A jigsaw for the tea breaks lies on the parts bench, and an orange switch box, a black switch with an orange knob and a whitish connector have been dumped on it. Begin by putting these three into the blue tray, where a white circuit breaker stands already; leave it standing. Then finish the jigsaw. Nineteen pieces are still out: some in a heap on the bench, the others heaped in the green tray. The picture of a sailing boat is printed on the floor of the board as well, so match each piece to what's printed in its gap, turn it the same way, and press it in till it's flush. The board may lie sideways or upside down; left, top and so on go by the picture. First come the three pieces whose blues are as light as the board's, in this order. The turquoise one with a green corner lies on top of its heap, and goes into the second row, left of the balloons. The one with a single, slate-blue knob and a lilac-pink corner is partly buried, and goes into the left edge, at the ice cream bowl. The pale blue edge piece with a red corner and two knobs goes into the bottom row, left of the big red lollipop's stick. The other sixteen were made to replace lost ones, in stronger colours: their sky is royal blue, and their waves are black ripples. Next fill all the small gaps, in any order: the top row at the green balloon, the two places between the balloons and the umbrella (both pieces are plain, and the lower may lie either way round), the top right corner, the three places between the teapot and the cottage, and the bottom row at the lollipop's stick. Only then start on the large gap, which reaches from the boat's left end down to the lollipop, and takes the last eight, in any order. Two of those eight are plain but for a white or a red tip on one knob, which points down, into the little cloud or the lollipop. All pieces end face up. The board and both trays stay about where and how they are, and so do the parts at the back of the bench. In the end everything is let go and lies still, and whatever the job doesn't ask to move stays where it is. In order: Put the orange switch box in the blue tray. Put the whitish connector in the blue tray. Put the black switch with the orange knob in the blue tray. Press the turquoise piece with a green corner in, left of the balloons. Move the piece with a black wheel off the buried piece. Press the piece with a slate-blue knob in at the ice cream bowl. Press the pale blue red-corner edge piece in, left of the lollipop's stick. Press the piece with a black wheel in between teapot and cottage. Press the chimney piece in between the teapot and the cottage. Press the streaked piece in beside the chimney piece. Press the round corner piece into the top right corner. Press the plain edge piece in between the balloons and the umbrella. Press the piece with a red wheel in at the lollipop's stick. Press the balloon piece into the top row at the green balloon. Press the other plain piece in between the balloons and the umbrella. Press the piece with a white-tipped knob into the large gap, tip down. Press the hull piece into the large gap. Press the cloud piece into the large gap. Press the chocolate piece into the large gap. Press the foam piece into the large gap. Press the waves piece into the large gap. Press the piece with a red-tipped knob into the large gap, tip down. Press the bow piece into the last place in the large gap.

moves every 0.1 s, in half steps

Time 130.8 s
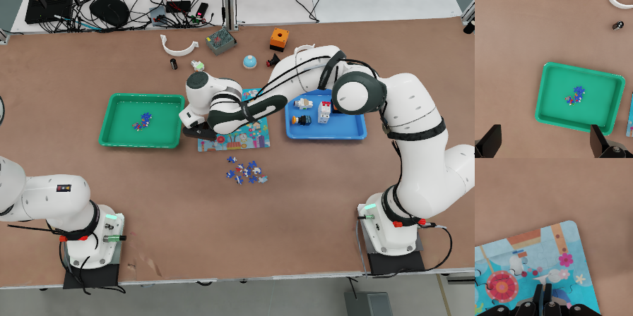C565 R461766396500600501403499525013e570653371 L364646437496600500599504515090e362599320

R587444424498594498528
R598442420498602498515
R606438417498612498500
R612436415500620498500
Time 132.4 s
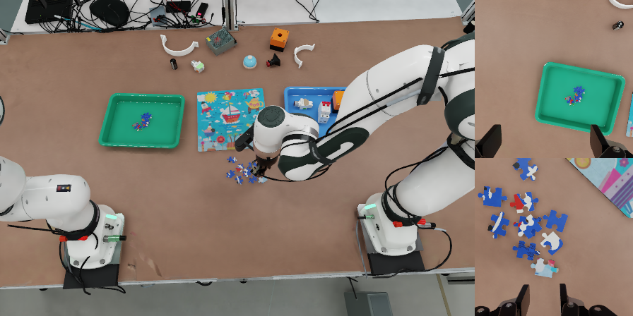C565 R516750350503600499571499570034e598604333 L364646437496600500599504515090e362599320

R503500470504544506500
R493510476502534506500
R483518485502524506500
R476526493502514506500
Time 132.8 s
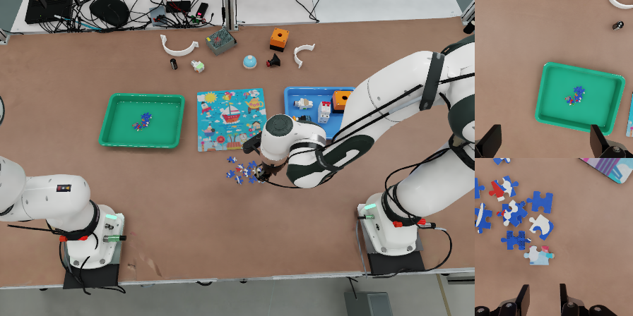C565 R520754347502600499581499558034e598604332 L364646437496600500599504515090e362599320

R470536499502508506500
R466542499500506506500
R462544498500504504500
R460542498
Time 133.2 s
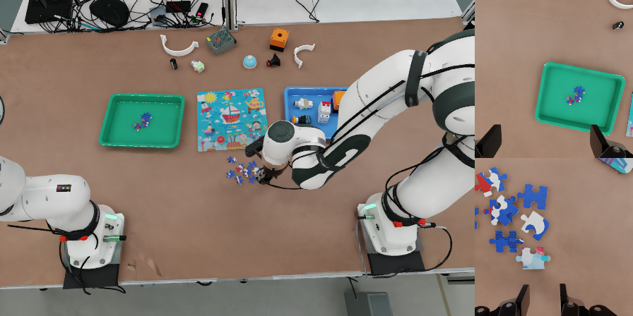C565 R522761346502600499582499557034e595606337 L364646437496600500599504515090e362599320

R458534500
R454526504502504504500
R452514508502504504500
R452508508502504506500
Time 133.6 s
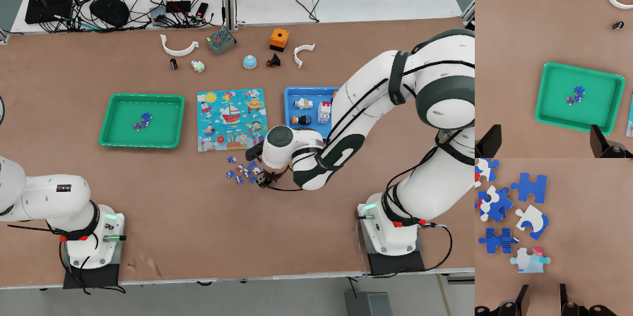C565 R522767345502600498582499557034e591609342 L364646437496600500599504515090e362599320

R454498510504504506500
R456494510504504504500
R456490510504504504500
R456488510504504504500
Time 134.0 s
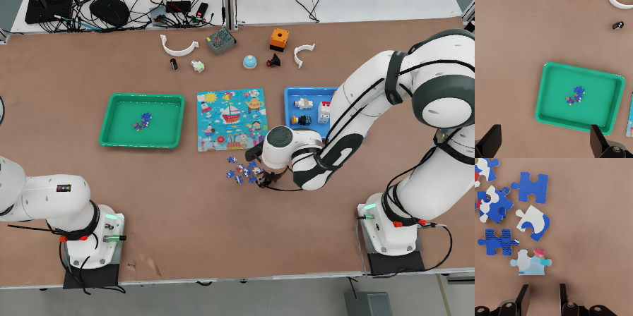C565 R522768345502600498582500557034e590610342 L364646437496600500599504515090e362599320

R456488510504504504500
R458490510504504504500
R464492508
R478496505
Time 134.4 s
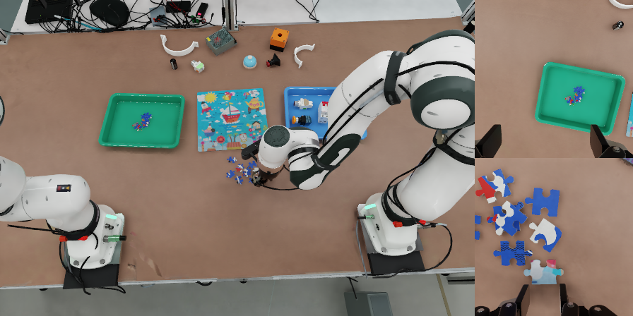C565 R517767346499600499583501556034e589610342 L364646437496600500599504515090e362599320

R492500504
hold
R506502502
R506500502
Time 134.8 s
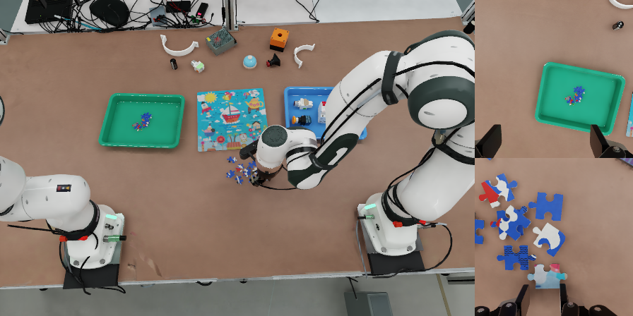C565 R516767346500600499583500555034e588611342 L364646437496600500599504515090e362599320

hold
hold
hold
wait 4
R498498504500500500515
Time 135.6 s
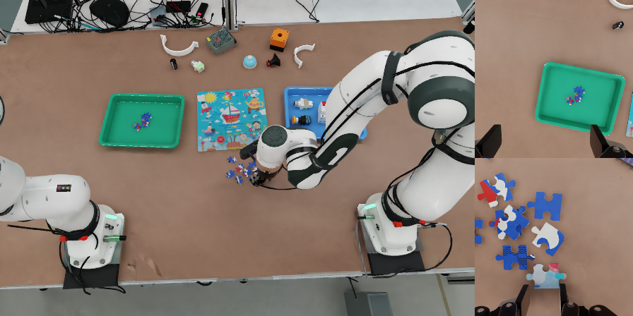C565 R516767347500600499583500555034e588611342 L364646437496600500599504515090e362599320

R496498510500500500515
R493500514500500500515
R491500518
R493502516
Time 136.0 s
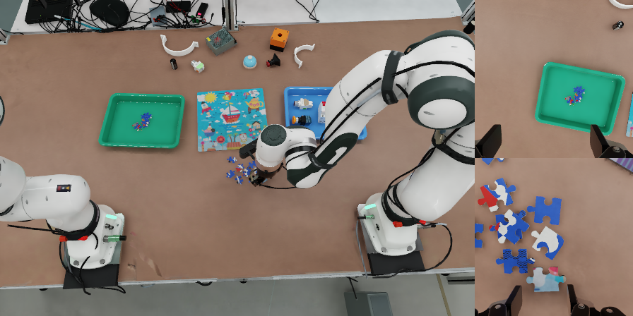C565 R516767348500600500583500555050e588611343 L364646437496600500599504515090e362599320

R495504512
R496504508
R498506504
R498506504
R498506504
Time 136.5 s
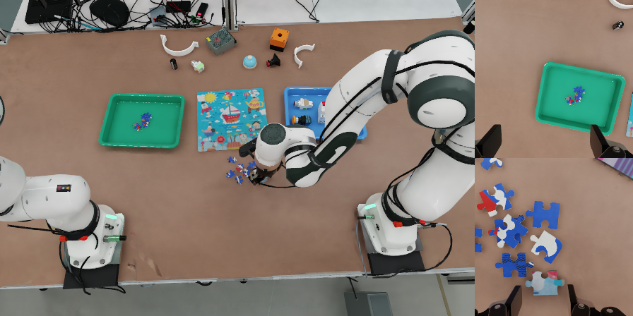C565 R515767349500600500584500555050e588611343 L364646437496600500599504515090e362599320

R498506502
R498504502
hold
hold
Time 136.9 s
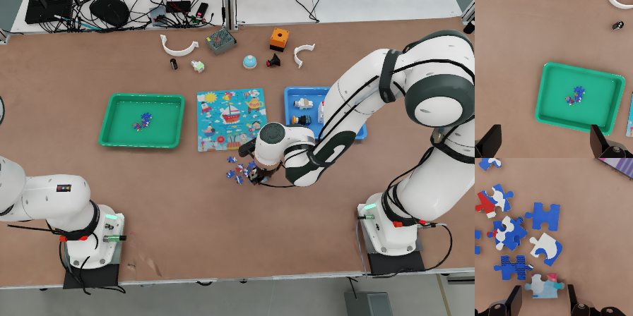C565 R515767349500600499583500555050e588612344 L364646437496600500599504515090e362599320

hold
hold
hold
R502496494502500500484
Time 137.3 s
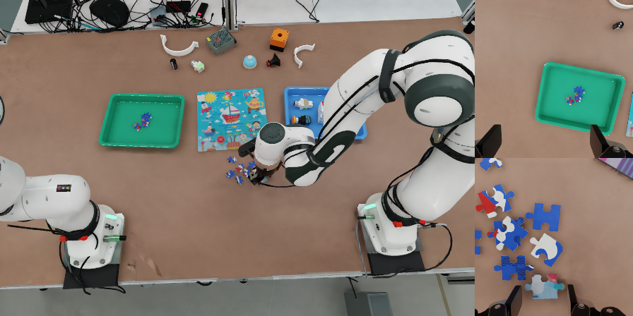C565 R515767349500600499583500556049e588612344 L364646437496600500599504515090e362599320

R507496488502500500484
R509496484502500500485
R511494478
R511494478
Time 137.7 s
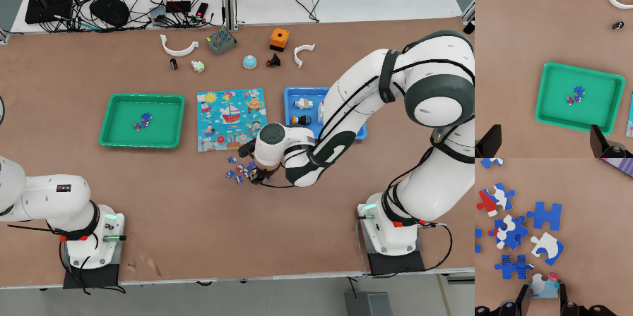C565 R515768349500600499583500556034e588612344 L364646437496600500599504515090e362599320

R511494482
R511492484
R511492488
R509492488
R509492488
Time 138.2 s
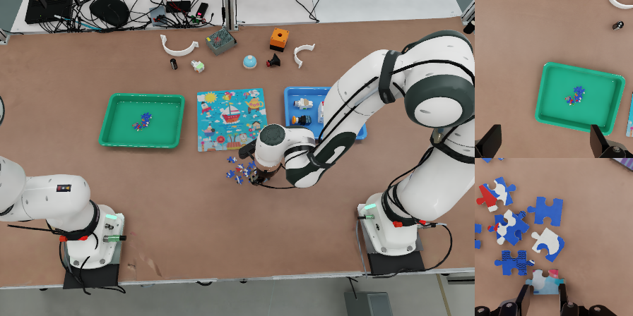C565 R516768348501600499582500557034e588612344 L364646437496600500599504515090e362599320

R506492490
R504490492
R504490496
R502492500
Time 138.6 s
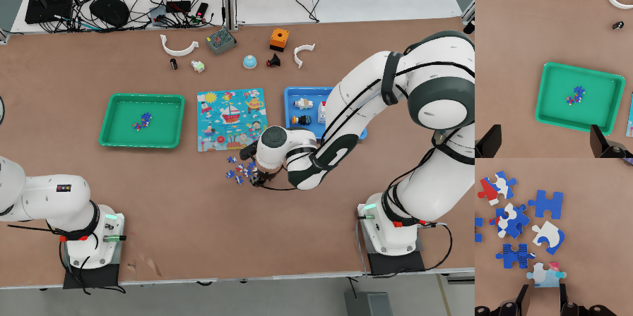C565 R517767346501600500583500556034e588611342 L364646437496600500599504515090e362599320

R502496502
hold
hold
R498504500
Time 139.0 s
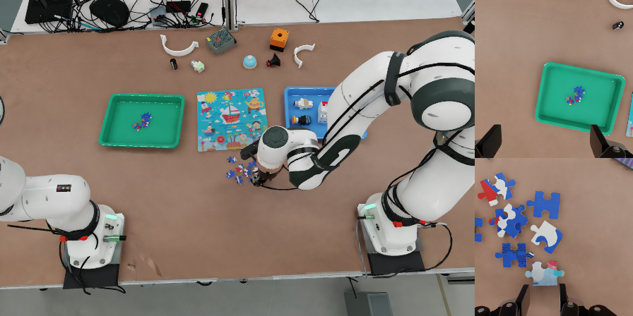C565 R517766346500600501583499556034e589610341 L364646437496600500599504515090e362599320

R498504500
R498504500
R498504500
R498504500
R498504500
R498504500
R498504498
R500504498
R500504498
R500504498
R500504498
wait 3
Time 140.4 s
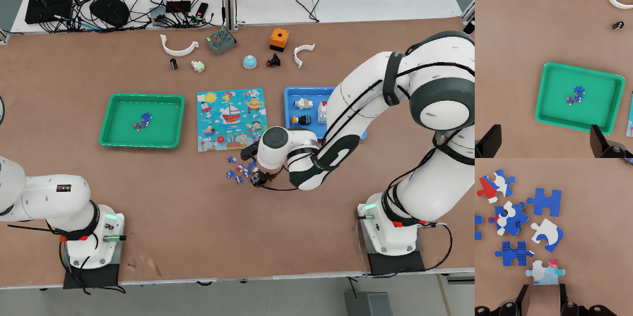C565 R517767346500600500583500556034e589610342 L364646437496600500599504515090e362599320

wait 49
R500500500
R500502502
R500504502500498500500
R498506502
R498508502
R498510502
R498512500
R496514500
R496514498
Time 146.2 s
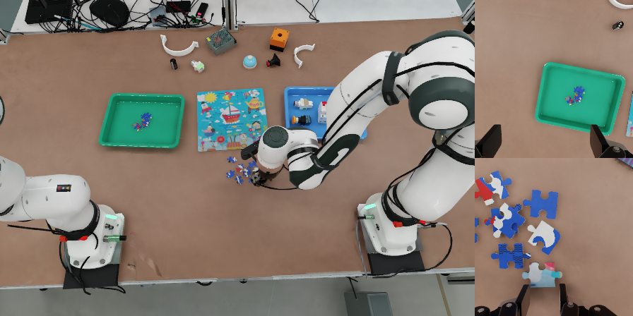C565 R517767347501600500583499556034e589611342 L364646437496600500599504515090e362599320

R494514496
R494512496
R492512494
R492510494
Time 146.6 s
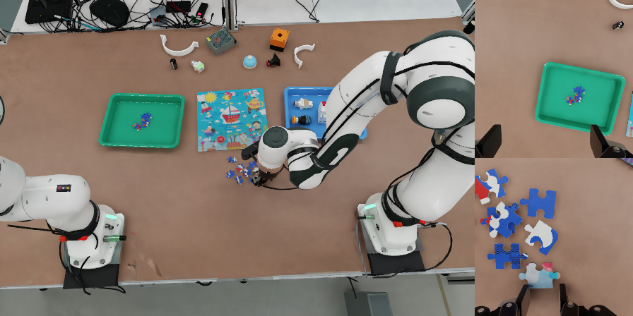C565 R518768347501600500583499556034e588611343 L364646437496600500599504515090e362599320

R492510494
R492508494
R490508494
R490508494
R490508494
R492506496
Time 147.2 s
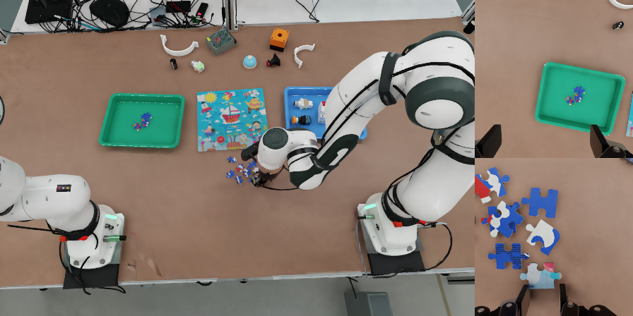C565 R518769347501600500583499556034e588611343 L364646437496600500599504515090e362599320

R494506496
R496502500
hold
hold
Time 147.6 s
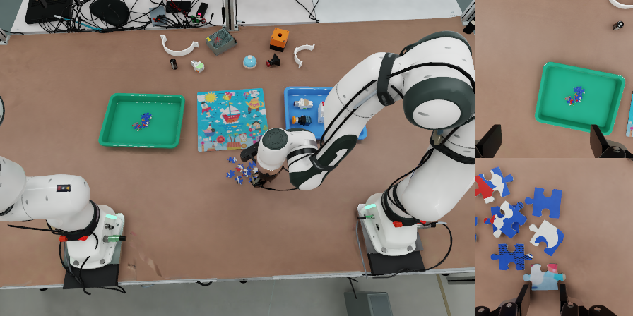C565 R517769346500600500583500556034e587612343 L364646437496600500599504515090e362599320

hold
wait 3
R500498500500500500483
R500498500500500500483
R502496500500500500483
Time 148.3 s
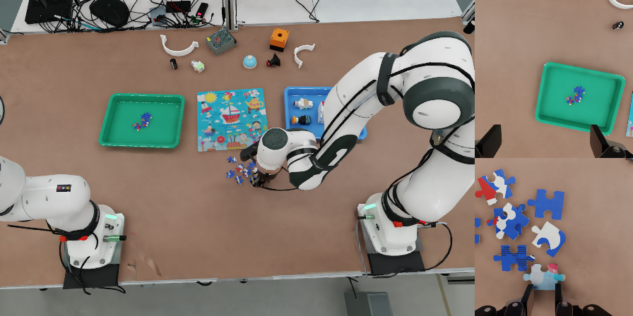C565 R516769346500600500583500556025e587612343 L364646437496600500599504515090e362599320

R506496500498500498492
R506490500498500498492
R506484500498500498492
R504474500
R504466502
R498458508500502498490
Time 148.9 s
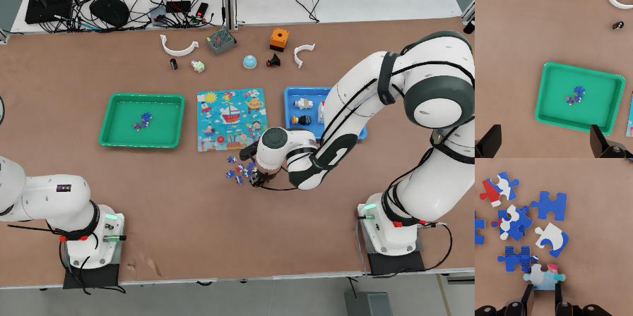C565 R515768346499600500583501556025e587612343 L364646437496600500599504515090e362599320

R495450516500504498490
R483448525500508496490
R472448535500512496490
R456452546500516496490
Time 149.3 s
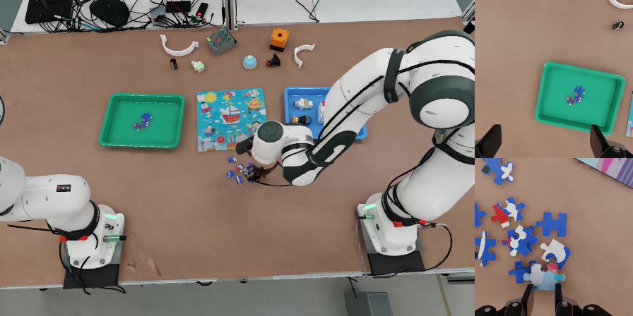C565 R511763350498600501586501551025e589611343 L364646437496600500599504515090e362599320

R442458552498520496490
R427468559496526496490
R415480564494532496490
R403496568492534498490
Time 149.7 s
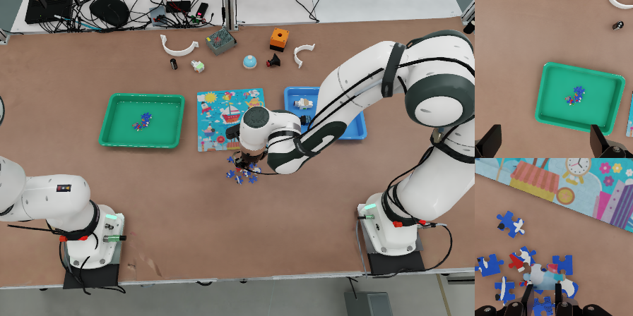C565 R500757361498600504591500541025e587613345 L364646437496600500599504515090e362599320

R393508567492536498490
R389516563490536498490
R389520561490536496490
R395522555490534496490
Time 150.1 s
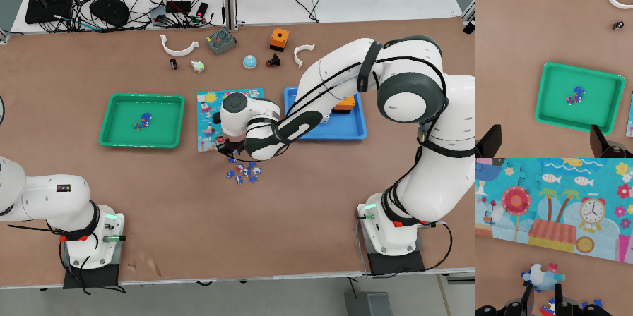C565 R485759374499600503597500524025e579621351 L364646437496600500599504515090e362599320

R400524550490532498490
R412522540492528498490
R424520533492524498490
R441516519492518498490
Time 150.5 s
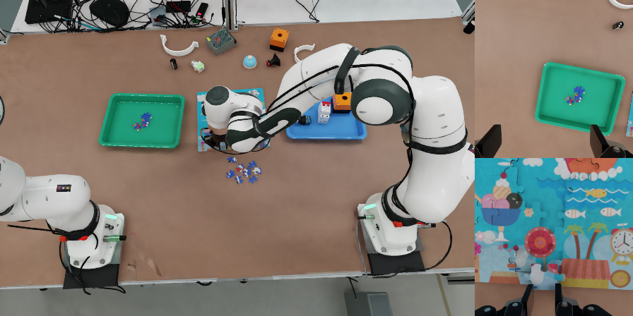C565 R474764383499600504599500512025e571632355 L364646437496600500599504515090e362599320

R454512510490514498490
R468504501490510498490
R480500493490508498490
R488494489492506498490
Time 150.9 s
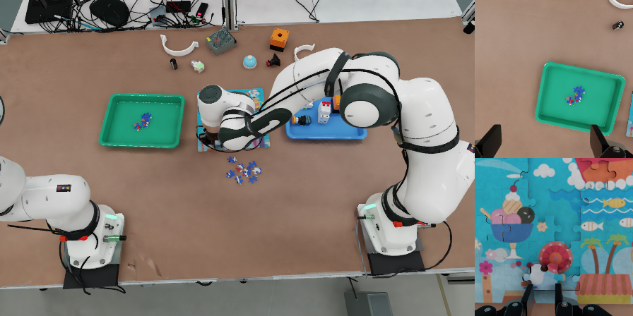C565 R469766386499600503600500508025e568637357 L364646437496600500599504515090e362599320

R493490486492504498490
R497488484492504498490
R497486482492504498490
R499486482492504500490
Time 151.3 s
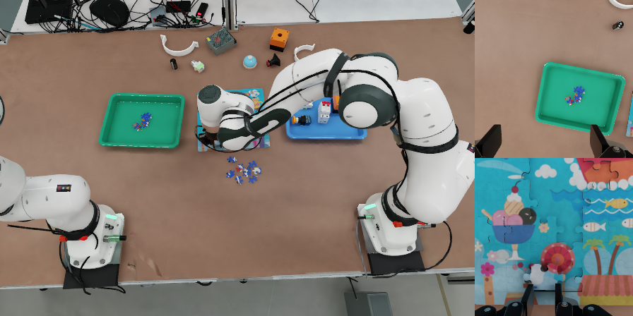C565 R469767386500600503600500507025e567638357 L364646437496600500599504515090e362599320

R499488484492504498490
R499488486494502498490
R500488492
R500492496
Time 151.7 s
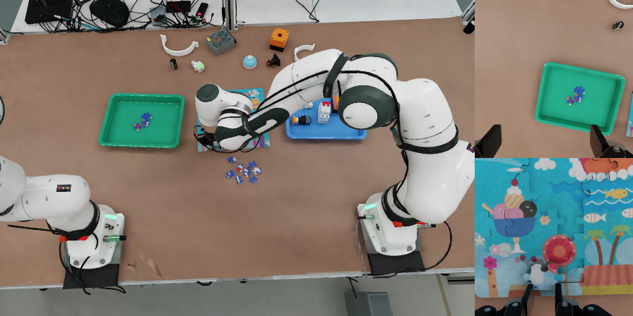C565 R468766384500600500600500505025e567638356 L364646437496600500599504515090e362599320

R504496498
R506498502
R506498502
R504496500
